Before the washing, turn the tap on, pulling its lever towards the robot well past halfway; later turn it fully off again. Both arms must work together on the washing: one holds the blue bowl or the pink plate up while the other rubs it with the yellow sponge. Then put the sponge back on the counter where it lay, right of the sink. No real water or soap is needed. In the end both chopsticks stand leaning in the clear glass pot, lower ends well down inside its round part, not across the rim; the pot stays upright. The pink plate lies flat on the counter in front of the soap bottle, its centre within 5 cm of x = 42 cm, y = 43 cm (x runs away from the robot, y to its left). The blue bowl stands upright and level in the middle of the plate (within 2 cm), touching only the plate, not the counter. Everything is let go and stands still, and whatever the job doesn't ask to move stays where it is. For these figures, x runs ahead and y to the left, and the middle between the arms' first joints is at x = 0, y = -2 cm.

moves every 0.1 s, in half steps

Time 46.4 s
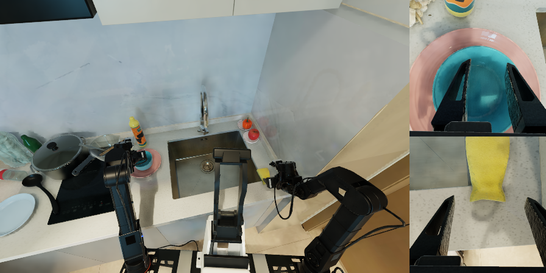C549 R583702352493579561599499513067 L412698391502561579599485508030

R488434473512498503500 L578480528509498489500
R491452484510500503500 L553484517508500494500
R492470500508498504500 L553486519508500494500
R494484508506500504500 L561488523510494491500
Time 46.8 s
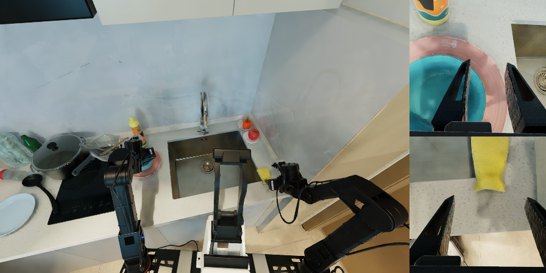C549 R582696348493578562599499513067 L423695395503557582597480511030

R495486510506500504500 L580488528511498489500
R495486510508500504500 L555492519508500494500
R497484510508500504500 L551498517506498492500
R495484510506500504500 L559498523509494489500
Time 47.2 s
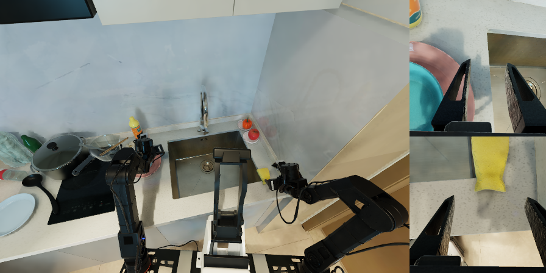C549 R582696348492578562599499513067 L434694399503552586595473513030

R497488510 L578496528511498487500
R496492506 L555500519508500492500
R498496502 L553502519508498492500
L561504525509492487500
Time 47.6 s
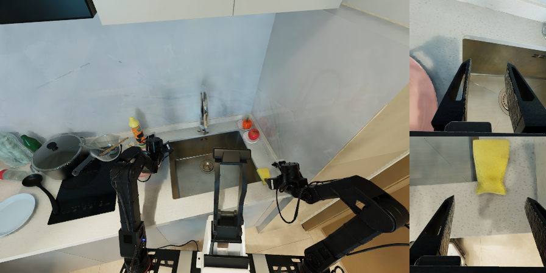C549 R582695348492577564599500513067 L445693403502545589593466515030

L580506528511496485500
L555508519508498492500
L553510519508496492500
L561506525511494487500
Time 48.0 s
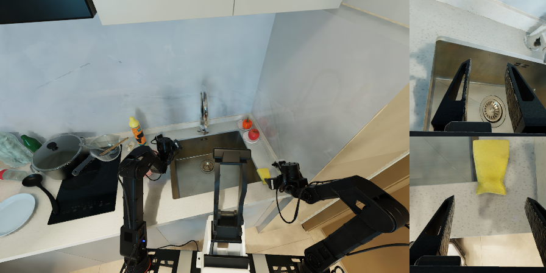C549 R582695348492577564599500513067 L456694408501539592589458516030

L580508528513496485500
L555512517508498492500
L555514517508496492500
L561508525511492487500
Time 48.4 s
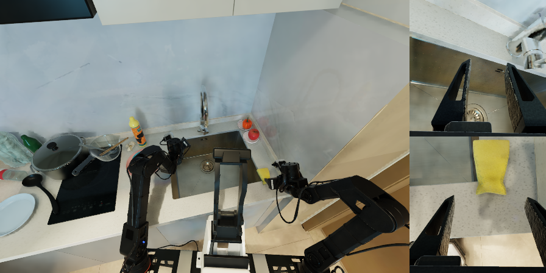C549 R582695348492577564599500513067 L466694412500531595585451517030

L580510528513496485500
L555512517505498490500
L553514517505496490500
L561508525511492487500
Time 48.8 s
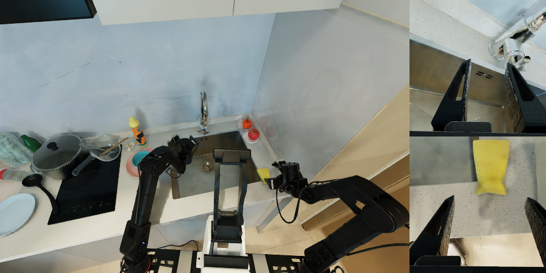C549 R581695348492577564599500513067 L477695416497525597580443517030

L578508528513494485500
L557516515508498492500
L547516525506498492500
L550512543507496490500
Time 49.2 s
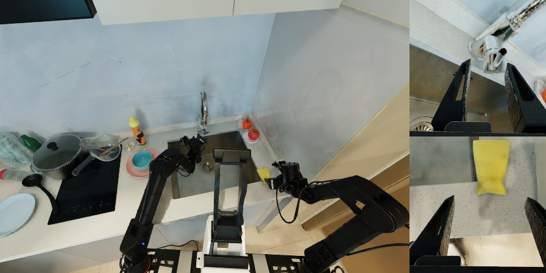C549 R581695348492577564599500513067 L488696422496518598575436515030

L540508536506498492500
L524516541
L505516558496504498500
L496508544498502498470
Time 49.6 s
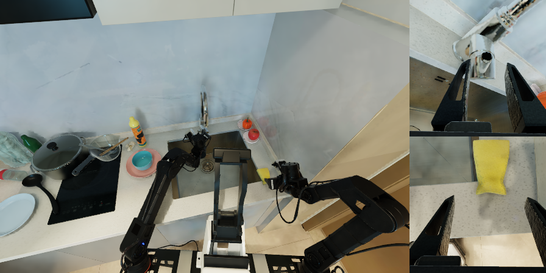C549 R581695348492577564599500513067 L492698430498518598573433514023

L489502521500498500470
L498502504500500500485
L502504500498500500492
L502504500498500500492
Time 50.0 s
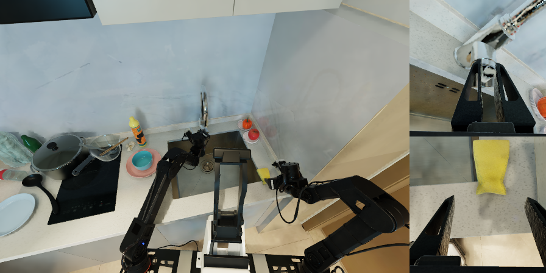C549 R581695348492577564599500513067 L492698432497518598573433514009

L502504500498500500492
L498500506490510499492
L495496512480518495492
L491494517474524495492
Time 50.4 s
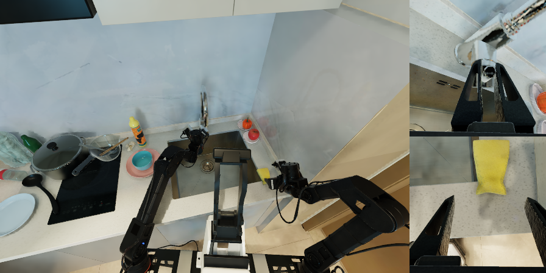C549 R581695348492577564599500513067 L491697433504527596573433516009

L491494517474526495492
L493494518476526495492
L493496518476524495492
L493498518476522495492
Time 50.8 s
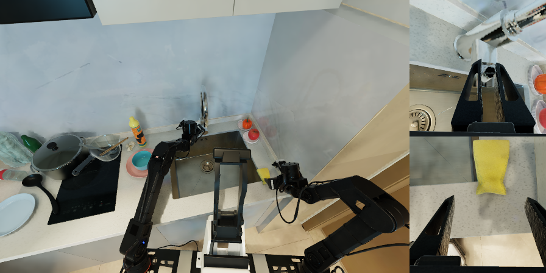C549 R581695348492577564599500513067 L489696436521543587573434515009

L493498518478522495492
L495500514488514497522
L498502508498504500522
L498502504500500500516
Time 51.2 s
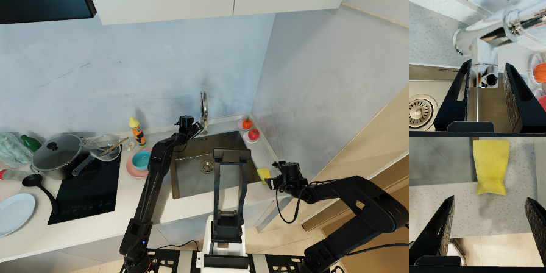C549 R581695348492577564599500513067 L489697438530550581573433514029

hold
L498492504
L496492502
L498496502
